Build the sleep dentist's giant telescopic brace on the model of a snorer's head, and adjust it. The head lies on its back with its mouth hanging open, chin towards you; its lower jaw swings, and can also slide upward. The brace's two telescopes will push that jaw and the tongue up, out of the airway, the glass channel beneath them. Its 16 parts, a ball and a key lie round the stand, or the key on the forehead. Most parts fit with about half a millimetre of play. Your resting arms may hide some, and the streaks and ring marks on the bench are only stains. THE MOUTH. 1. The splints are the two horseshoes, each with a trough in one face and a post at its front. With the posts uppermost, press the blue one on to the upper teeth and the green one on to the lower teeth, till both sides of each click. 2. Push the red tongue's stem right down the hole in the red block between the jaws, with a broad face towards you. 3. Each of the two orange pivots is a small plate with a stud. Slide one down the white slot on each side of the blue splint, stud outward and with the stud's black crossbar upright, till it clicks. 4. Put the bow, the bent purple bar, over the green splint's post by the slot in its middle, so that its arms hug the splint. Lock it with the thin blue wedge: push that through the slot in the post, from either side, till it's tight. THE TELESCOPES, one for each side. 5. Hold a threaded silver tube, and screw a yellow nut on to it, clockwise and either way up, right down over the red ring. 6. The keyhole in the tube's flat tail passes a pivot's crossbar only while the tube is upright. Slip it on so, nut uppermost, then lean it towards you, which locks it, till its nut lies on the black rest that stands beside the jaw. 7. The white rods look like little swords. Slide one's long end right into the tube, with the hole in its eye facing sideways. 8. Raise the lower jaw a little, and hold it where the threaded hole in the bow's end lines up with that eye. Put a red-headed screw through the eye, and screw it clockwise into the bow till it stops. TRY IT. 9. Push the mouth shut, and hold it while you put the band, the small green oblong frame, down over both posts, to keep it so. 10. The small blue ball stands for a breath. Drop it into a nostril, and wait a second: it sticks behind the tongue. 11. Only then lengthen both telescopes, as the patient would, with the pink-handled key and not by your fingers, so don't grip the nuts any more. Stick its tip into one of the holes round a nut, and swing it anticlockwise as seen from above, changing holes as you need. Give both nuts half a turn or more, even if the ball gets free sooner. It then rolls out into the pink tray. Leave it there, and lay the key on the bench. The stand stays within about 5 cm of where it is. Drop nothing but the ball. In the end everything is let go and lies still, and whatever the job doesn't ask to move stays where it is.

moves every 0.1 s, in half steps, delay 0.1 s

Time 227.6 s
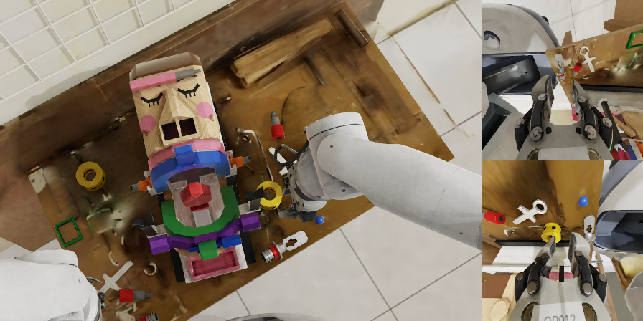C575 R520766303480598494525499403023e594673268 L448754252503599489476511596035e406624247

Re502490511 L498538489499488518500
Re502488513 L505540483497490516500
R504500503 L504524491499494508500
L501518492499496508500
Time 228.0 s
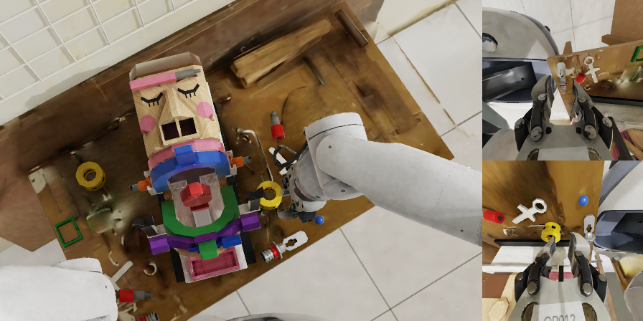C575 R520766303480598494525499403023e594672269 L447760251494599488469509595035e410631248

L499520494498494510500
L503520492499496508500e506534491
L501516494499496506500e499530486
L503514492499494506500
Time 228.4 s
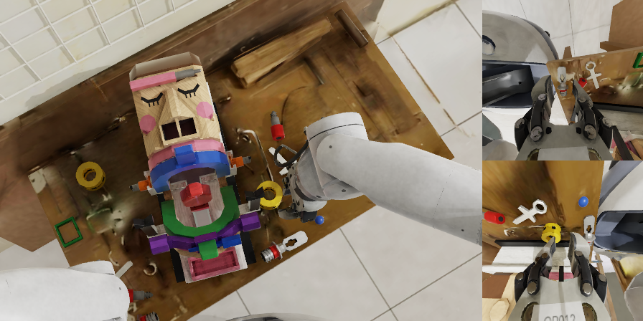C575 R520766303480598494525499403023e595672269 L447764249487598487465508594035e412636248

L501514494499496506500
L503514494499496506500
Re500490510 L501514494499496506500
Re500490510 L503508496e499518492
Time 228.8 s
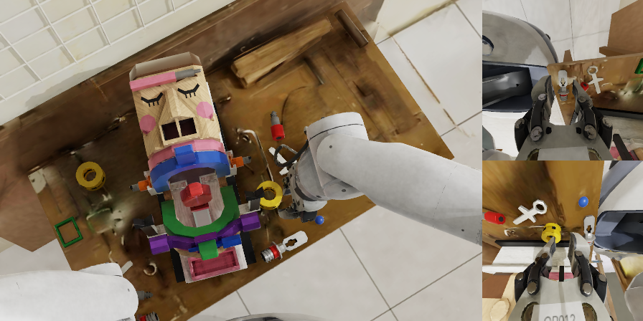C575 R520766303480598494524499403023e595671270 L447766249483598486462506592035e413640247

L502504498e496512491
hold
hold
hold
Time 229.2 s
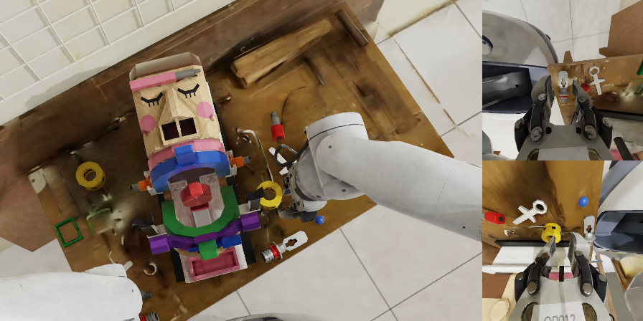C575 R520766303480598494525499403023e594670271 L447767248483598486462506592035e413641247

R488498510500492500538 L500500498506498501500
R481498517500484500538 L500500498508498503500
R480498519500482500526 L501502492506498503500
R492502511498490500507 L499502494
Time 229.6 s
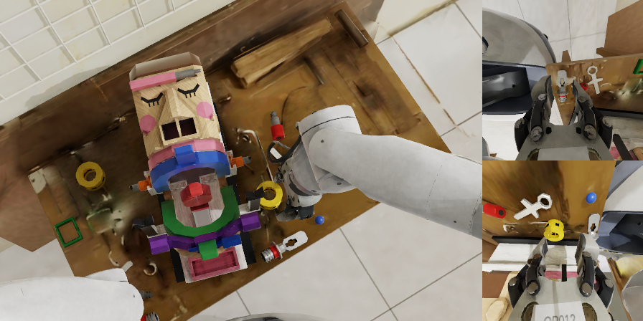C575 R518766305480598493531499405057e592670273 L447767249482598490461502592035e413641246

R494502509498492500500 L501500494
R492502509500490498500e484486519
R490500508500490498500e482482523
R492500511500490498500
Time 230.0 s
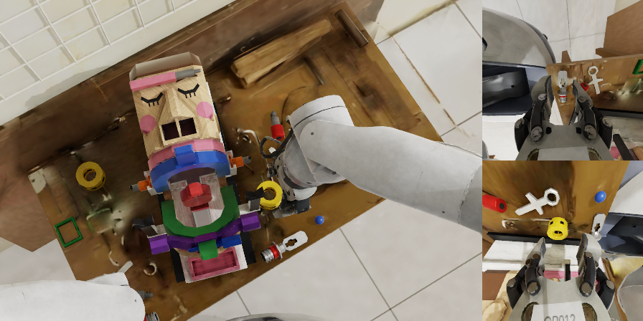C575 R516766307480598491537499407061e588669275 L447767248481598490461502592035e413642246

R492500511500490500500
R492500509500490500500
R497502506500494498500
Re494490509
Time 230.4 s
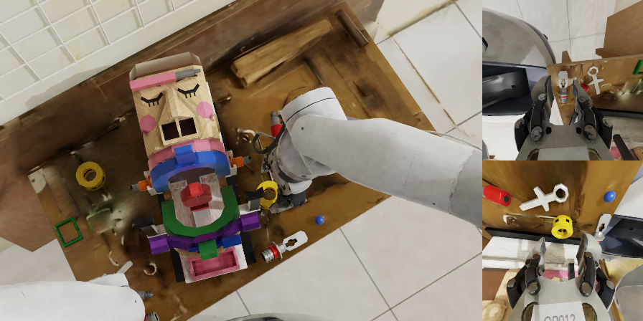C575 R513766309481598490543499410061e585667278 L447767248481598490461502592035e413642246

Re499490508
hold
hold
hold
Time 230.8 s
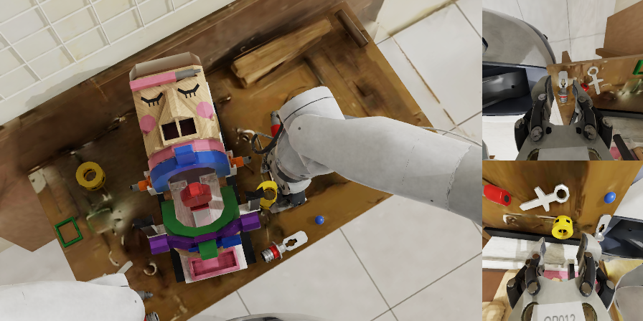C575 R514766309482598490543499410061e584666279 L447767248481598490461502592035e414642246

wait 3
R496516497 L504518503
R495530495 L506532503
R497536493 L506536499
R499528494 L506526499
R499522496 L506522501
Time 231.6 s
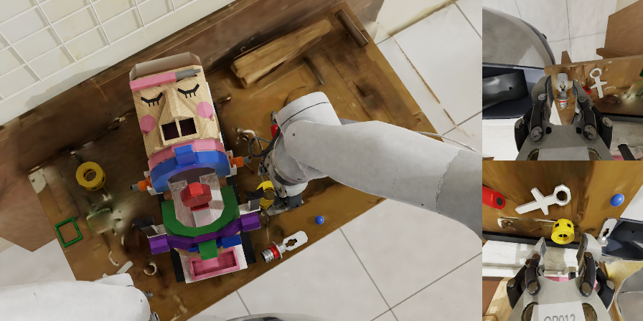C575 R513771309481598490543499410061e581668278 L448772249481598490461501592035e416645246

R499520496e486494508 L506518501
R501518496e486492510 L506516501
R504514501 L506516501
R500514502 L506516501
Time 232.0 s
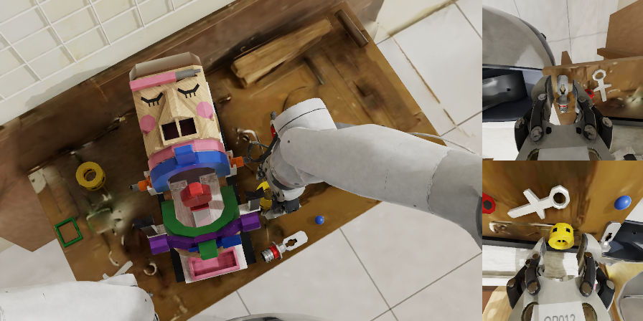C575 R512774308481598490543499410061e579667279 L448775249481598490461501592035e418648246

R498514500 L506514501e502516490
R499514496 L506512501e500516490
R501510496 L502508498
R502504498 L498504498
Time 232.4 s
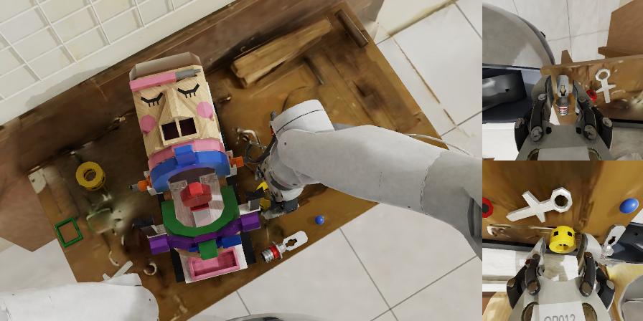C575 R512776308481598490543499410061e577668279 L449778249481598491461501592035e419650245

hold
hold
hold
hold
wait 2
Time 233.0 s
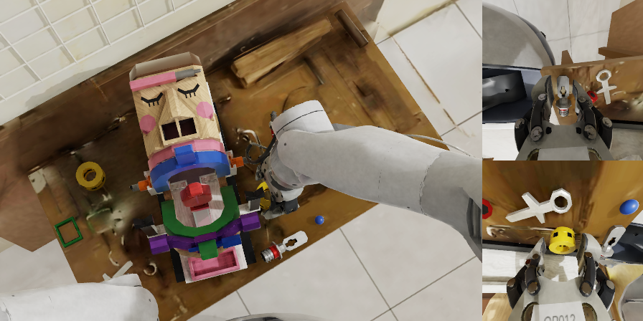C575 R512777308482598490543499410061e577668279 L449778249481598490461501592035e419651244

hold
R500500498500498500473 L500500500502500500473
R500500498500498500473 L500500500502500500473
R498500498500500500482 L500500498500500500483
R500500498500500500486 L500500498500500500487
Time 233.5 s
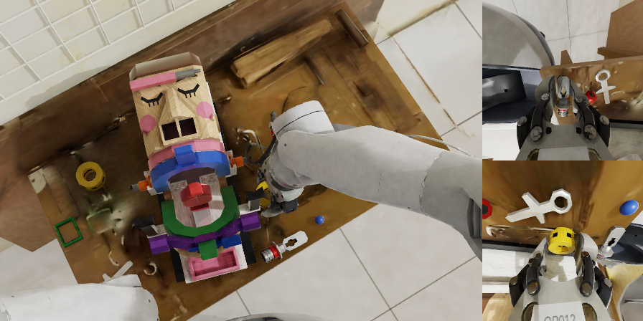C575 R512777308482598490544499410049e577668279 L449778249481598491461501592023e419651244

R500500498500500500486 L500500498500500500487
R500500500500500500486 L500500498500500500487
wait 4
R506470503 L506470501
R511438506 L511438504
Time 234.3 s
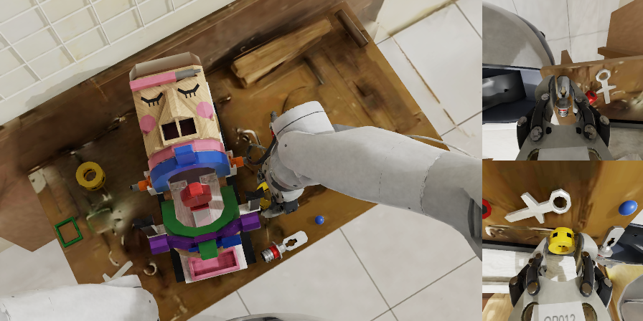C575 R512776308482598490544499410049e578667279 L449777249481598491461501592023e418650244

R521412508499498504490 L519416518501502494490
R526404503499496506490 L526408527502502488490
R536402501501494506490 L529404532503502482490e444444486
R537400497501490506490 L532402534506504479490e438446472
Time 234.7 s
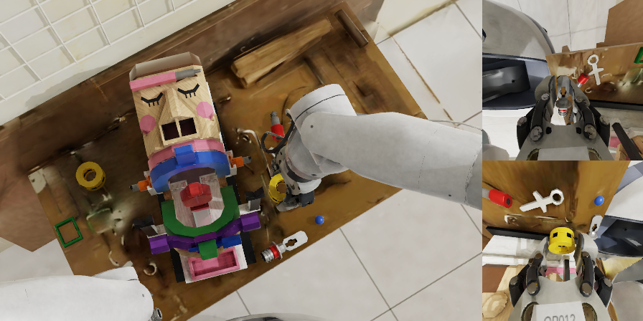C575 R518760308481598489544499410049e590661280 L453762251485599491462503592023e412640245

R530396501501488508490 L534402539507502473490
R521392506502486511490 L535400541507504471490
R502388511502482513490e541438510 L532404547508504469490
R488390510501478514490e526438513 L534410547508504465490
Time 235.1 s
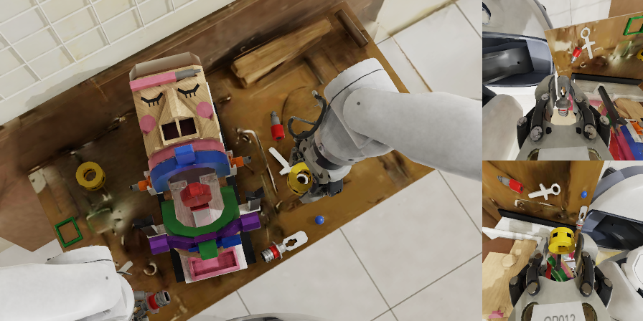C575 R524740308476596487552501415049e603652280 L459743257504600495465506594023e400630240

R470394509503474517490 L528422548508502465490e456470451
R461400503503472519490 L524430547508504467490e464482453
R452418495503474517490e486420532 L518444544507502471490
R456434494504476513490e478430531 L513456539507502475490
